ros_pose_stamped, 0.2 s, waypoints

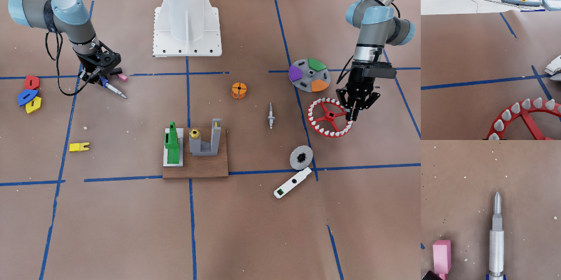R 237 -308 21, -4 -4 -100, 78 -63 0, 23. L 452 522 62, 70 -11 -70, -15 -99 0, 18. Camera 863 -5 804, -43 7 -90, 7 100 4
right_pose: {position: {x: 0.2371, y: -0.3081, z: 0.0213}, orientation: {x: 0.901, y: 0.432, z: -0.026, w: 0.011}}
right_gripper: {position: 0.0226}
left_pose: {position: {x: 0.4520, y: 0.5221, z: 0.0619}, orientation: {x: 0.920, y: -0.072, z: 0.384, w: 0.029}}
left_gripper: {position: 0.0175}

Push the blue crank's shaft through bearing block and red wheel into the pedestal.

right_pose: {position: {x: 0.2374, y: -0.3091, z: 0.0277}, orientation: {x: 0.901, y: 0.433, z: -0.027, w: 0.012}}
right_gripper: {position: 0.0005}
left_pose: {position: {x: 0.4521, y: 0.5221, z: 0.0619}, orientation: {x: 0.920, y: -0.071, z: 0.384, w: 0.030}}
left_gripper: {position: 0.0000}
